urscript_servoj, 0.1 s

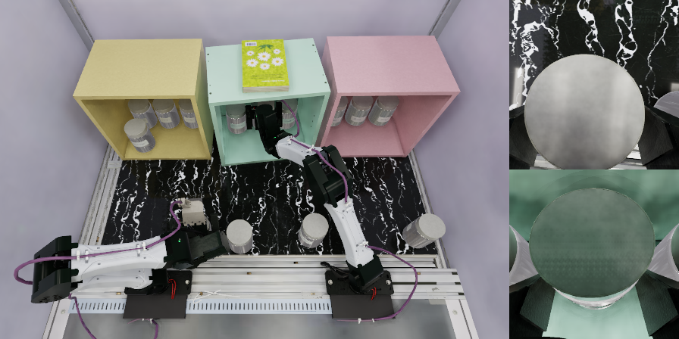R joints 31 142 105 18 23 5, 608 -16 76, 95 11 -31, 12 -99 1, 81. L joints -74 56 27 -47 -48 -71, 146 188 65, 76 7 -65, 8 -100 -1, 87. Camera -144 4 974, 49 1 -87, 0 -100 -1
servoj([0.5339, 2.4821, 1.8353, 0.3088, 0.3967, 0.0956]) # right
rq_move(18) # right
servoj([-1.2831, 0.9854, 0.4695, -0.8179, -0.8416, -1.2466]) # left
rq_move(1) # left

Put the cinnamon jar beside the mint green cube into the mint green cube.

rq_move(0) # right
rq_move(110) # left
